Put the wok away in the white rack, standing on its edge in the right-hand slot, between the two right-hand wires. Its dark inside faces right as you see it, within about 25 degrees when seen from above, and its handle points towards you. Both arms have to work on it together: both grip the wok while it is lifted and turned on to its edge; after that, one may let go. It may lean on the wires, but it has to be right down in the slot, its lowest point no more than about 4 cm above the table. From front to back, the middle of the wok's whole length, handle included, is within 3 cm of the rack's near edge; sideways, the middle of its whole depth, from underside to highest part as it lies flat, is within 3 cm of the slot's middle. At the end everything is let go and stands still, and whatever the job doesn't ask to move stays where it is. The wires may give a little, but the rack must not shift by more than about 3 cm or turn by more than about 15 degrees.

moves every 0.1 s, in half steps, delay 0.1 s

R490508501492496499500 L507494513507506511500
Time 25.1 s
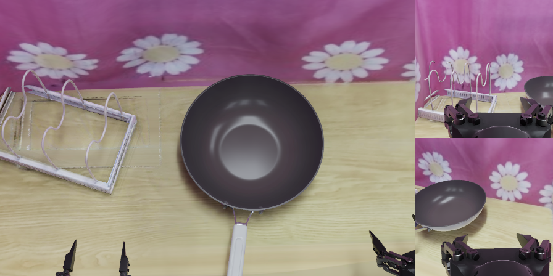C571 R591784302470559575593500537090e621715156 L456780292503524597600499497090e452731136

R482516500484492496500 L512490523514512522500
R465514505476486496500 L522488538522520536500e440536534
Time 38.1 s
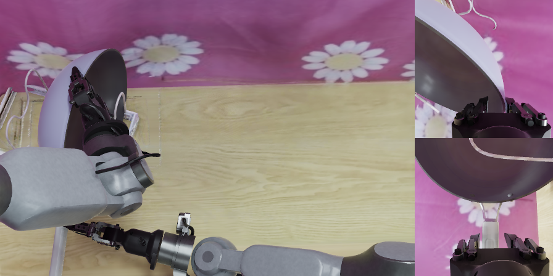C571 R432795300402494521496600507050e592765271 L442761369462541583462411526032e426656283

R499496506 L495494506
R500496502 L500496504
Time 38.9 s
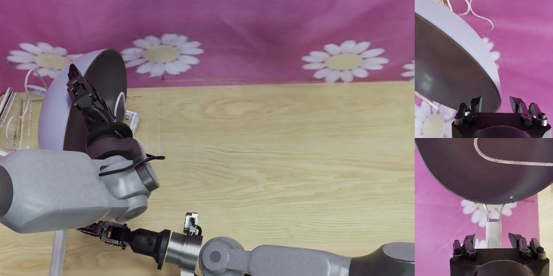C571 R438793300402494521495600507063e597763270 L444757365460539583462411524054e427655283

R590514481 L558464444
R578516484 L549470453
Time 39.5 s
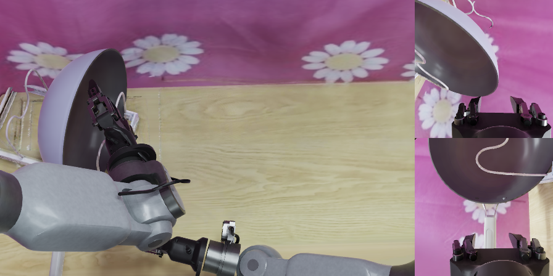C571 R454795297402495521496600507063e611759267 L455750355461539583462411525055e430650281

R500502496
hold
hold
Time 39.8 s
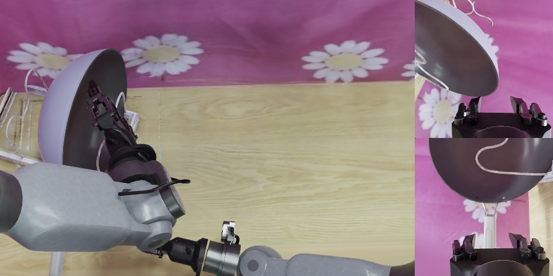C571 R454795297402495521496600507063e611759267 L455750355461539583462411525055e430650281

hold
hold
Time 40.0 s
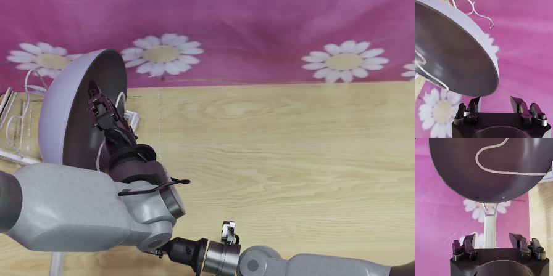C571 R454795296402495521496600507063e611759267 L455751355461539583462411525055e430650281

hold
hold
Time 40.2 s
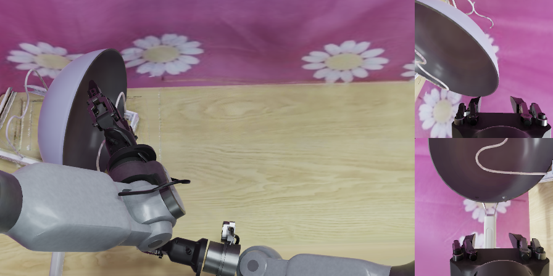C571 R454795296402495521496600507063e611759267 L455751355461539583462411525055e430650281

hold
hold
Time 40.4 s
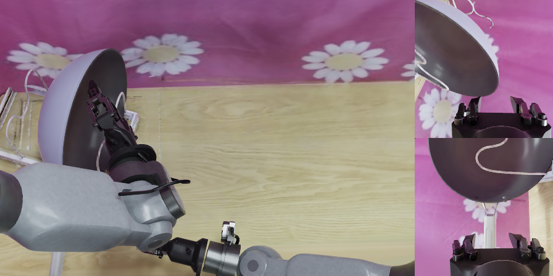C571 R454795296402495521496600507063e611759267 L455751355461539583462411525055e430650281

hold
hold
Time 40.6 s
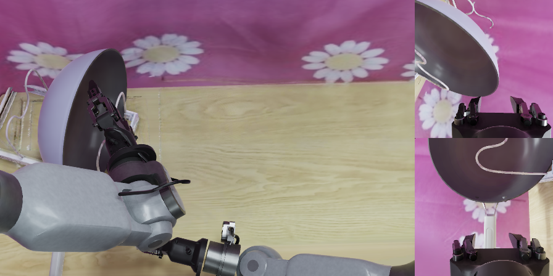C571 R454795296402495521496600507063e611759267 L455751355461539583462411525055e430650281

hold
hold
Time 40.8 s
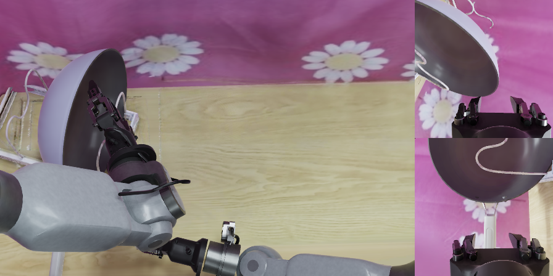C571 R454795296402495521496600507063e611759267 L455751355461539583462411525055e430650281

done
